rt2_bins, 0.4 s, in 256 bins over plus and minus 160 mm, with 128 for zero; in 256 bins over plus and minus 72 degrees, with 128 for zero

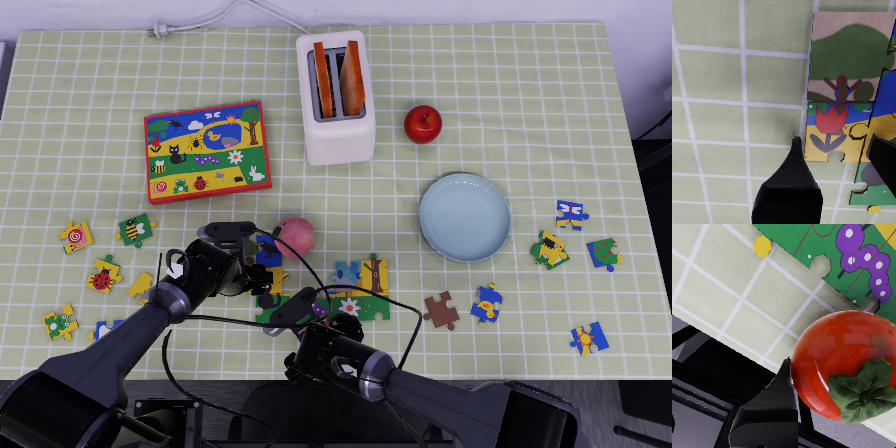R 131 16 34, -1 -1 -100, 60 -80 1, 82. L 251 174 15, -1 0 -100, 1 -100 0, 59. Camera 149 -3 848, 25 -1 -97, -2 -100 0

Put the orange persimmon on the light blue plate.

0 129 126 135 128 128 128 67 128 130 134 127 128 129 78
